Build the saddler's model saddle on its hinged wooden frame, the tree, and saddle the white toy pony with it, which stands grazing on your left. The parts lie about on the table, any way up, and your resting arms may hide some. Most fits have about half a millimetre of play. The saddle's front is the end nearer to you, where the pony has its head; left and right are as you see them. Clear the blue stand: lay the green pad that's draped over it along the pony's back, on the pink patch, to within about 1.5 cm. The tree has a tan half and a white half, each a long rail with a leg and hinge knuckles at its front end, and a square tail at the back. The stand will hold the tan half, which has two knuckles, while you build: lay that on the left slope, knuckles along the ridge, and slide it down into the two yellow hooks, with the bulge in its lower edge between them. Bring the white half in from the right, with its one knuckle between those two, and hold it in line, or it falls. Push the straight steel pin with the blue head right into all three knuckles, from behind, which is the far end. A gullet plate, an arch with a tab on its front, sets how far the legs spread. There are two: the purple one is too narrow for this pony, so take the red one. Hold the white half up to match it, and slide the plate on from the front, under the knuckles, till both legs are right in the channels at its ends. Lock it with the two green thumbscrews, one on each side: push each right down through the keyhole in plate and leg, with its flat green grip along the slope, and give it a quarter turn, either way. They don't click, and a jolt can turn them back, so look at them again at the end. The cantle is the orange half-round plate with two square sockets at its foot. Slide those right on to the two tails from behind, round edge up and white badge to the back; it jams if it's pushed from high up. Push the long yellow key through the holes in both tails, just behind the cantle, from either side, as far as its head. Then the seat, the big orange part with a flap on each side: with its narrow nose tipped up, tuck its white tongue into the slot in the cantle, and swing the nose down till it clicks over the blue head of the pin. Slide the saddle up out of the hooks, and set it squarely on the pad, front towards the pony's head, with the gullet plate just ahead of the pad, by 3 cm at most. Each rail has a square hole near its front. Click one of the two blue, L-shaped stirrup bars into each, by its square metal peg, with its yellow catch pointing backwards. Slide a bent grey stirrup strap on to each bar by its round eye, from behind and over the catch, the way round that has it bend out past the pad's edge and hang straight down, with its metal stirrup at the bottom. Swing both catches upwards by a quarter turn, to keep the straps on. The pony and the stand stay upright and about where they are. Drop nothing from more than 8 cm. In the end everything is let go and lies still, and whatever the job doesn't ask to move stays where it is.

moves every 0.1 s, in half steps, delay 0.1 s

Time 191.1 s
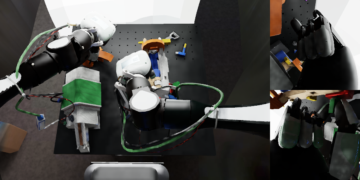C567 R495653316471596495511499401007 L465658355522597489544500590049

R503498503473476501498
R503496506474476502498
R501496504476476501498
R498496504476476501498
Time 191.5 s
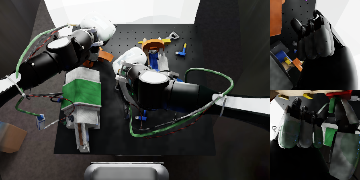C567 R495653316477594474531482407007 L465658355522597489544500590049

R498496504476476501498
R498496504476476501498
R498496504475476499498
R498496504475478499498
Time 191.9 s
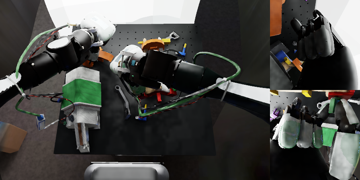C567 R495653315486588455548467419007 L465658355522597489544500590049

R497498506476478498498
R497498503476476498498
R497498503475476497498
R497498503475476497498
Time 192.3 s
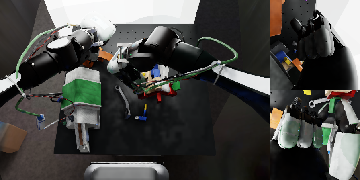C567 R495653315497579439562454437007 L465658355522597489544500590049

R497500503475474497498
R496500501475474497498
R497500503476474495498
R496502501476474495498
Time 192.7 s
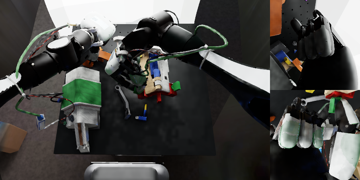C567 R495653315511568427572444459007 L465658355522597489544500590049

R494500503487474493498
R494498506499474490498
R494498506503472492498
R496498507504472493498
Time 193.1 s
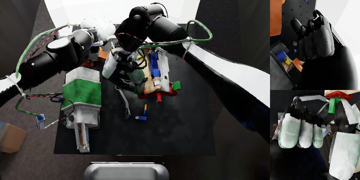C567 R495653315527561425575438477007 L465658355522597489544500590049

R497500506506472494498
R497498506506472494498
R497498506506472494498
R498498507506472494498
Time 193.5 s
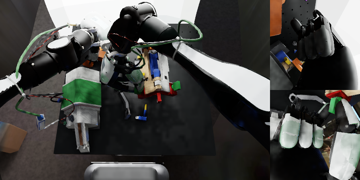C567 R495653315542561432576436490007 L465658355522597489544500590049

R498500504496472496498
R498502504485470495498
R496502504489482497498
R494502503497496497498
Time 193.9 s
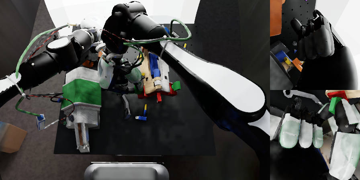C567 R495653315555556438575435508007 L465658355522597489544500590049

R496502504
R496502504
R498502504
R500500506
R500502506
R498502504
R500500506
R500502506
R498502504
R498500504
R498500504
R498502504503500500517
R500502506503500500517
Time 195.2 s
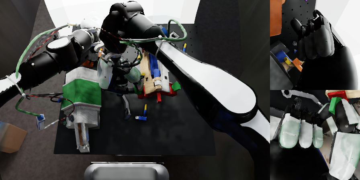C567 R495653315556555438575434509007 L465658355522597489544500590049

R500500506501500501509
R499500501501500501507
R497498500500500500505
R497498500499500501505
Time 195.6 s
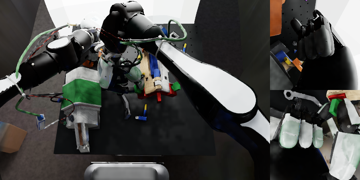C567 R496653316557556439574434508012 L465658355522597489544500590049

R497498500499500501505
R500488500
R499488499
R499492499
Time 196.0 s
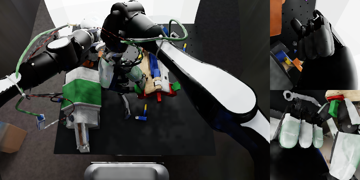C567 R496653317557555439574433509013 L465658355522597489544500590049

R499494501
R497496500
R497496500
R499496501
R499496501
R499496501
R497496503
R497496503
R497496500
R496496498
R497496500
R497496500500500500505 L496500501495500489500
R497496500500500500505 L491502503491500479500
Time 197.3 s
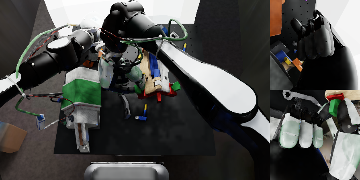C567 R496653316557555439574433509013 L465658355523597488544500590049

R497496500 L486500508489498474500
R497496500 L477498511489496474500
R492488500 L480496511492496480500
R487482498 L481498510493496484500
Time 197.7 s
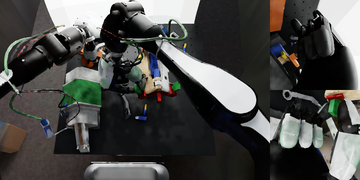C567 R496653316557555439574433509014 L465658355539590481544500590049

R479474498 L489498505495498491500
R476470498 L493500504
R479476498 L497500503
R484478498
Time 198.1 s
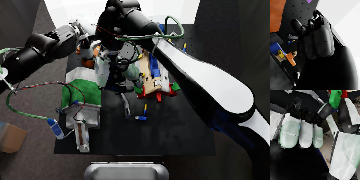C567 R494649316557555439574433509014 L463658356544588480543500590049

R490480498
R493478501
R493480501
R492480500
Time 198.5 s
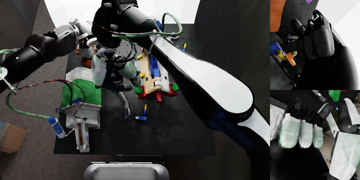C567 R492646315557555439574433509014 L463658356544587479543499590049

R492480500
R492482500
R493488501
R496494501
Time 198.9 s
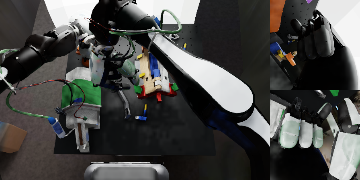C567 R492644315557555439574433509014 L463658356544587479543500590049

R497496500
R497496500
R499496501
R499496501
R499496501
R499496501
R499496501
R497496500
R497496500
R499496501
hold
R500478503500504503513
R501458501498504504513
R520448512497510517520
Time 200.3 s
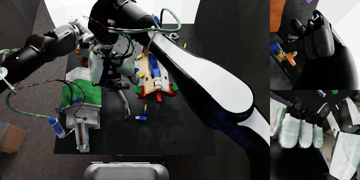C567 R491641315557555438574433509018 L463658356544587479543500590049

R535450522494518531517
R562450532492530541522
R578450536491536545518
R590460536492536547523 L504500499503500503500
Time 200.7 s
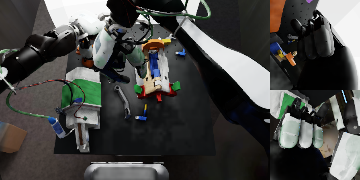C567 R495632317537561430587451503034 L463658356544587479543500590049

R593474533492536547518 L510500499504502507500
R594508532495540547523 L511500497507502510500
R596536533496542545519 L513502496507502513500
R604558533499544537517 L516502493508502514500
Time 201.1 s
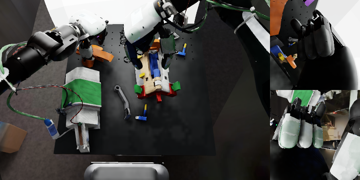C567 R507628323500565424597483485053 L462659357539590482543500590049

R607564533499546528513 L516502493508502514500
R601554528501544518509 L514504492508502514500
R593544525503540511507 L511506492507502516500
R583532520504532510505 L511506492505502514500
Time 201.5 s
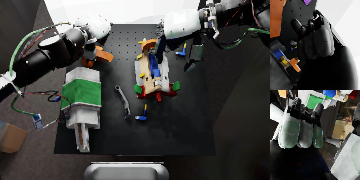C567 R523638329468563429592501460063 L463659357530595487543499590049

R573524518504528507505 L511506492504502510500
R561518514503524503500 L510504493503502506500
R549512511503520503500 L507502496
R530504505501510501500 L503502497
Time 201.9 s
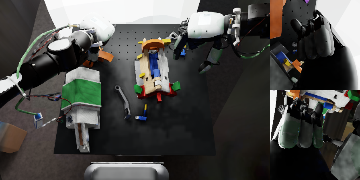C567 R535643333454564438584507446064 L465659356524597490543499590049

R514502500
hold
hold
hold
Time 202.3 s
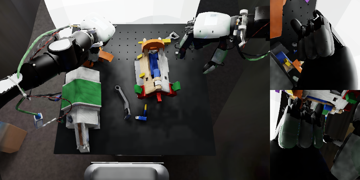C567 R537643333453564440582507443064 L465659356524597490543499590049

L500508497
L500516497
L502526496
L504530496
L504524496497502500493
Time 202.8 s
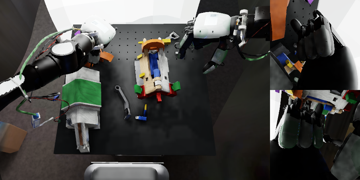C567 R537643333452564440582507443064 L465662355524597490543499590049

L503516497497502500493
L500508500500500500489
L500506500500500500492
L499504499500500500476
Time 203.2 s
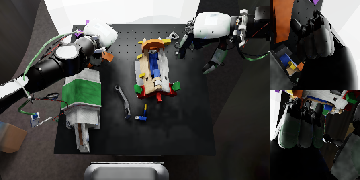C567 R537643333452564440582508443064 L466665355524597489544499590039

L500502500500500500479
L499502501500500500487
L500502500500500500490
L497502500500500500490
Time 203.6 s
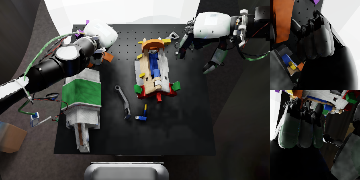C567 R537643333452564440582508443064 L466665355524597489544499590029

L499502499500500500490
L497496500
L496490501
L497478503
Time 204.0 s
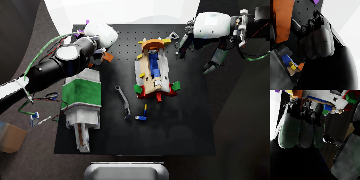C567 R537643333452564440582508443064 L466665355523597489545499589029

L497470503
L497456506
L498450504
L498464504
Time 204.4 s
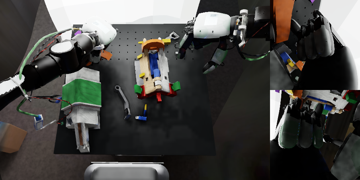C567 R537643333452564440582508443064 L466661354523597488545501590029

L497482506
L496494504
L497496503
L497496503
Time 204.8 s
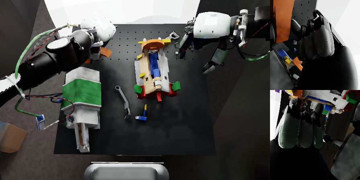C567 R537643333452564440582508443064 L465658355524596488544500590029

L497496503
L499496501
L499496501
L500496503
L501496501
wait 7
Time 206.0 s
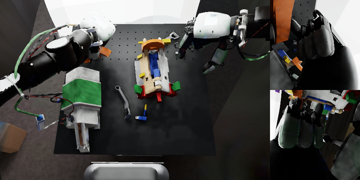C567 R537643333452564440582508443064 L465657355524596489544500590029

hold
L500492500
L499484499
L503476500499500501490
L504472502497498503490
L507470502494496506490
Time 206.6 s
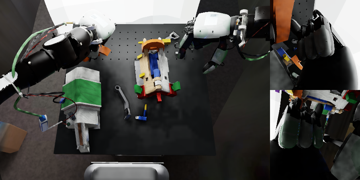C567 R537643333452564440582508443064 L465654355522597488544501590029

L508468500493498507490
L524460488484506507490
L536454477480512508490
L553436463479522504490
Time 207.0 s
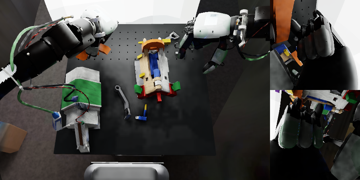C567 R537643333452564440582508443064 L467648352516596478546513588029

L568422446477534502490
L572424439477542500490
L571434438479548498490
L566454442480552494490
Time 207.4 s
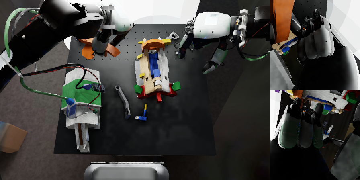C567 R537643333452564440582508443064 L478635341506592460566527571029

L566466448483554491490
L565476457489554488490
L570480463493552484490
L577484465496548476490
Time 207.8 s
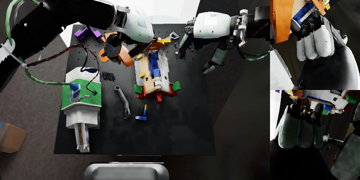C567 R537643333452564440582508443064 L490629330494587451589526536029

L581486466499546473490
L573506472500532477490
L566524476500518483490
L556540477500508489490
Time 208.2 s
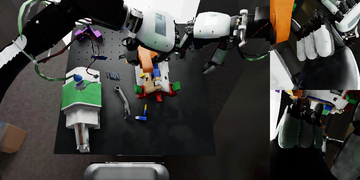C567 R537643333452564440582508443064 L505626325497589454599509510029

L549546478502504490490
L531542487500502494490
L514538495
L504532504
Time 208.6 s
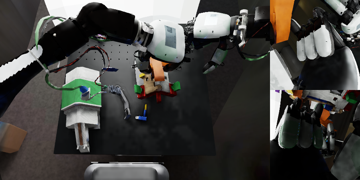C567 R537643333452564440582508443064 L512634322500589455600503507029

L503526506
L501522507
L501518504
L503510503
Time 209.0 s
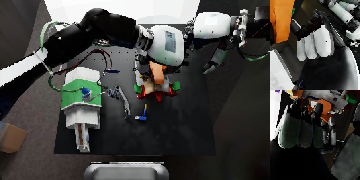C567 R537643333452564440582508443064 L512638323500589455600503507029

L504506499
L504504499
L504502499
L504502499
L504502499
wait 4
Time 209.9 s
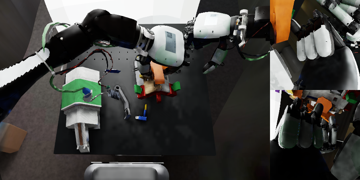C567 R537643333452564440582508443064 L513639323500589454600503507029

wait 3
L499504501
L498506504
L500506506500502497490
L500508506
L497506506
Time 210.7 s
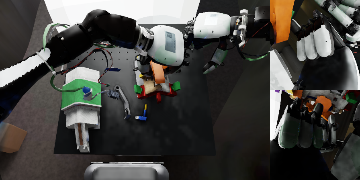C567 R537643333452564440582508443064 L513640324501589454600502507029

L497504506501500501490
L500502506
L503502503
L500502503
